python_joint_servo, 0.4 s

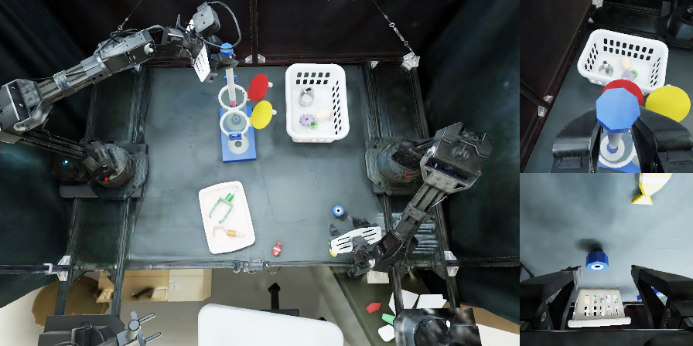R joints 62 15 28 -27 75 -27, -187 -260 55, 57 19 -80, -26 96 5, 57. L joints 29 -14 11 -15 37 18, 189 54 348, 24 -80 -55, -96 -29 0, 14. Camera -320 -10 1021, 29 0 -96, -1 -100 0
right.servo_j([1.076, 0.269, 0.483, -0.476, 1.313, -0.478])
right.gripper.move(0.057)
left.servo_j([0.502, -0.241, 0.200, -0.258, 0.645, 0.309])
left.gripper.move(0.014)

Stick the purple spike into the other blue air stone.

right.gripper.move(0.058)
left.servo_j([0.522, -0.241, 0.156, -0.234, 0.672, 0.296])
left.gripper.move(0.000)
